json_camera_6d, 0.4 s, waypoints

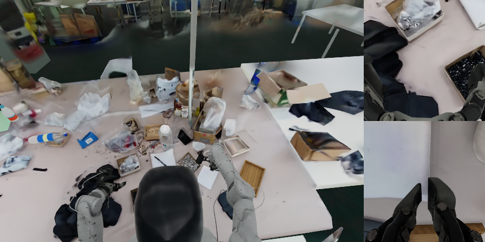R 229 348 1310, 5 63 78, 43 -72 55, 8. L -406 365 1097, 16 -16 97, 98 13 -14, 120. Camera 1230, -3 -68 -73
{"right": {"position": [0.229, 0.348, 1.310], "rotation": [-0.902, -0.309, 0.302, 0.430, -0.717, 0.549], "gripper": 0.008}, "left": {"position": [-0.406, 0.365, 1.097], "rotation": [0.109, -0.978, -0.180, 0.981, 0.135, -0.138], "gripper": 0.120}}

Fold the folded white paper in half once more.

{"right": {"position": [0.214, 0.323, 1.248], "rotation": [-0.905, -0.305, 0.296, 0.423, -0.712, 0.560], "gripper": 0.000}, "left": {"position": [-0.406, 0.365, 1.097], "rotation": [0.109, -0.978, -0.180, 0.981, 0.135, -0.138], "gripper": 0.120}}
